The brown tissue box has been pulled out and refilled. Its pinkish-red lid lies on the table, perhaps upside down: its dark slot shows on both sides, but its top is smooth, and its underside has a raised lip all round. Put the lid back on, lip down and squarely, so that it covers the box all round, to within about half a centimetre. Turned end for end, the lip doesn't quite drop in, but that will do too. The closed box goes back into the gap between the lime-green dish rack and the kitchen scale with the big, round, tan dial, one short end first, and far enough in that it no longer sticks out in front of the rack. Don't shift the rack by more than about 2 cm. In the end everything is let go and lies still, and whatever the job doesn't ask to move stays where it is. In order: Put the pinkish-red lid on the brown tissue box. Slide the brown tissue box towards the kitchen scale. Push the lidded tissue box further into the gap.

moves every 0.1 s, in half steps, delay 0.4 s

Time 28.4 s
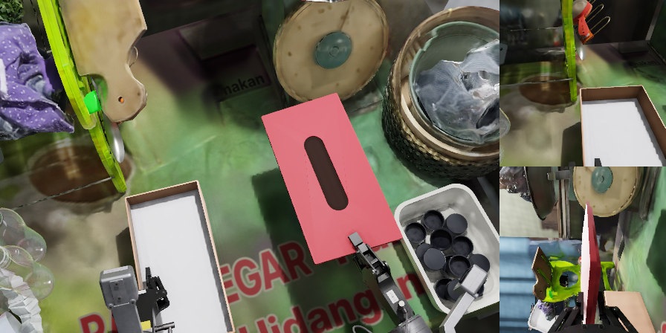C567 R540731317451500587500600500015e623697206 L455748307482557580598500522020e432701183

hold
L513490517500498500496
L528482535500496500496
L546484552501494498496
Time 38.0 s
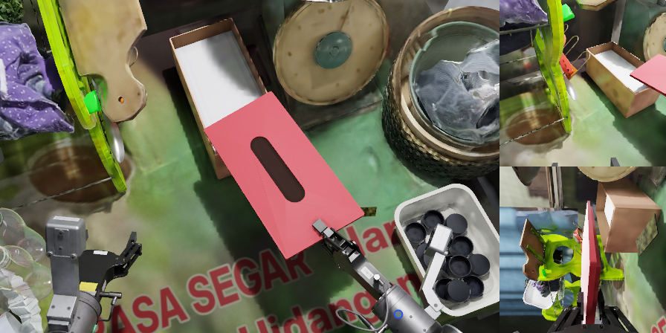C567 R526731322432505573504600496015e625705219 L446730318507558581600500491069e416679189

R479502524498498499490
R479502523498498499490
R479500523498496499490
R484502516
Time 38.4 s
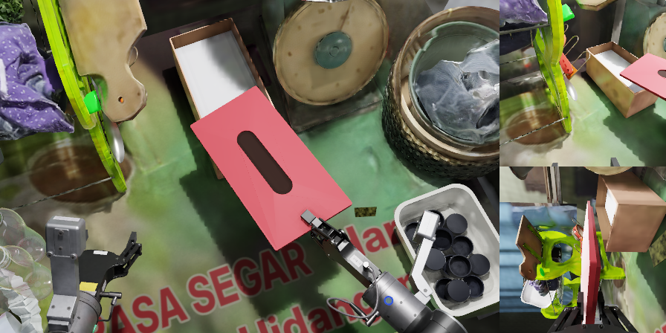C567 R522731326430506571504600496015e623709223 L446730318507558581600500491069e416679189

R487500519500502500490
R486504521
R485502526500504500490
R485502526
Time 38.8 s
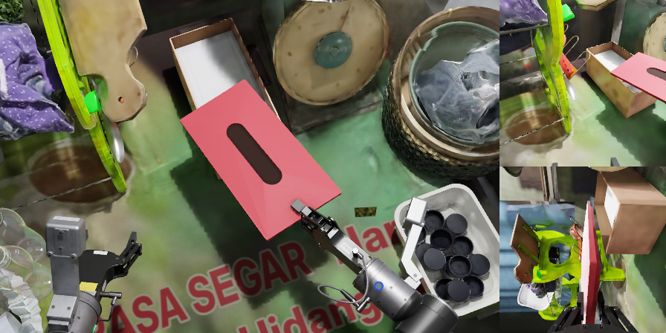C567 R518731330429507570505600495015e621712227 L446730318507558581600500491069e416679189

R485502526498504499490
R485502526
R484500528500504500490
R489502519
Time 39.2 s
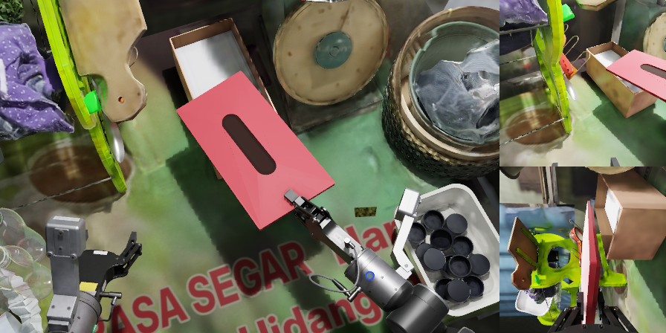C567 R515732335430507571505600495015e618715230 L446730318507558581600500491069e416679189

R489502519500504500490
R488504523
R485502526500504500490
R485502526500506500490
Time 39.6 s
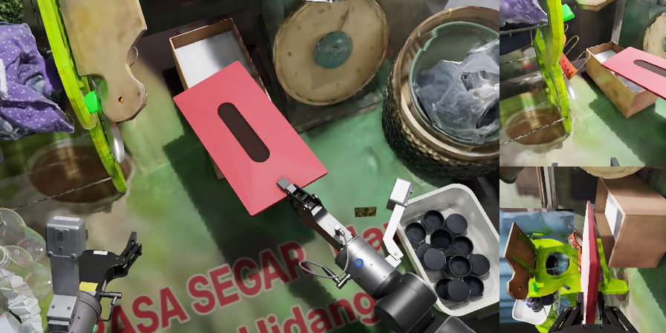C567 R513732340431508572505600494015e613719234 L446730318507558581600500491069e416679189

R485502526
R485504526498504499490
R486504527498506499490
R489500519
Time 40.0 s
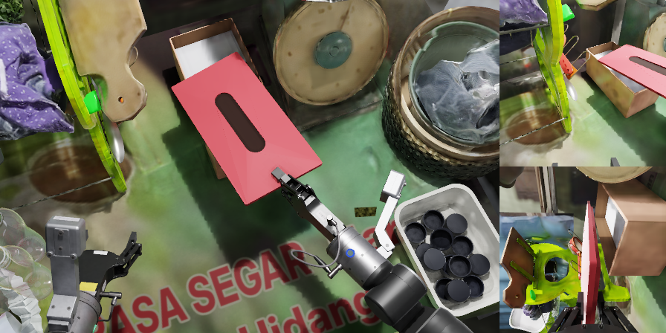C567 R511732345434508574506600494015e610721236 L446730318507558581600500491069e416679189

R489502519
R488504523500504500490
R485502526e468510512
R483502526498504499490
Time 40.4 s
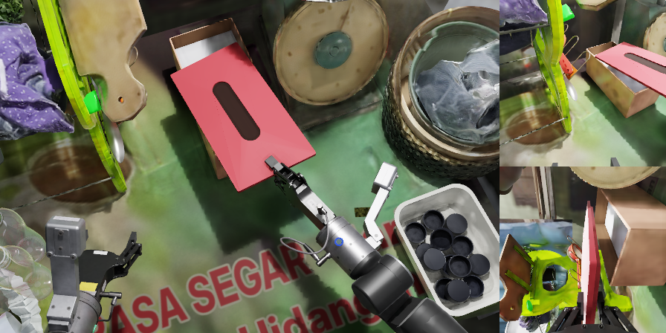C567 R508733350436509576506600493015e605723239 L446730318507558581600500491069e416679189

R486502527498506499490
R486502527
R485502524500504500490
R489502519
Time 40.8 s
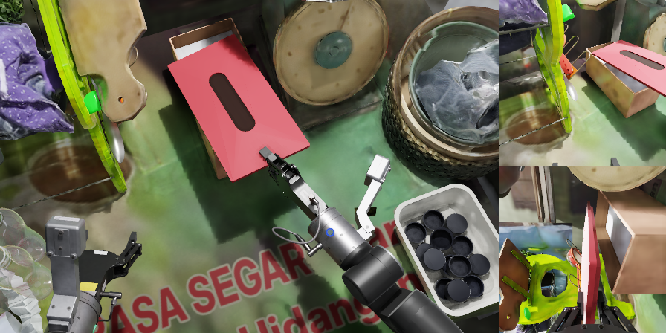C567 R506733354438509578506600493015e601725242 L446730318507558581600500491069e416679189

R488502517500504500490
R490504518
R488502515e496502524
R491502514498502499490e500500523
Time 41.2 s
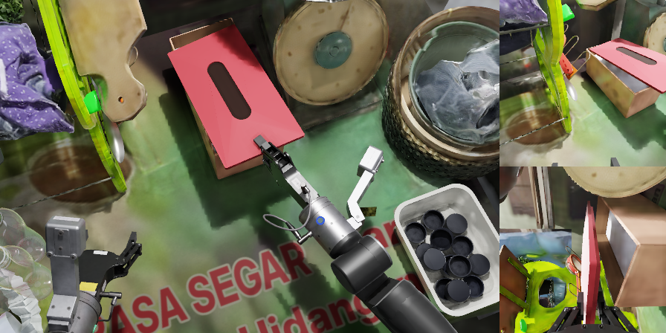C567 R504733359440509580506600493015e596726245 L446730318507558581600500491069e416679189

R491502514
R492502512500502500490
R494502511
R492502510
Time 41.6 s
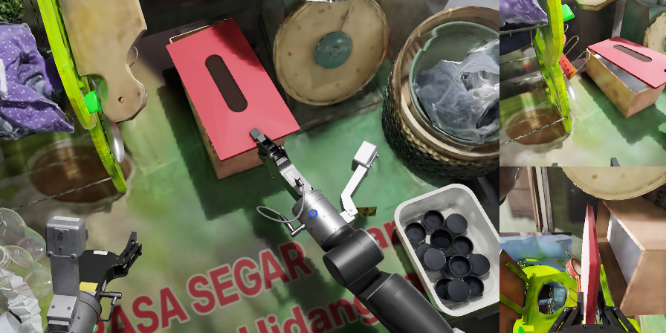C567 R502733363442509581505600493015e594726248 L446730318507558581600500491069e416679189

R492502510500502500490
R493500508
R494500506e505498517
R494502504e506498519
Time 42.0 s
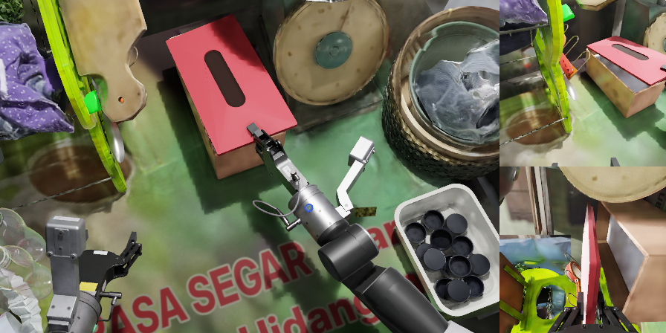C567 R501734365443510582506600492015e593727251 L446730318507558581600500491069e416679189

R496502505501502498490
R496502505
R494502504
R494502504
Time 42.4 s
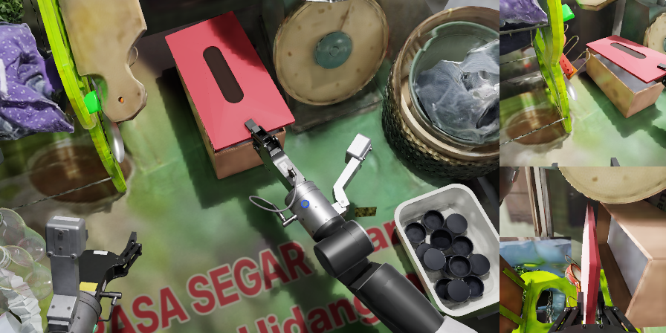C567 R500734367444509582505600492015e592727253 L446730318507558581600500491069e416679189

R494502504
R494502504
R494504504498502499490e503498516
R494504504e503498516
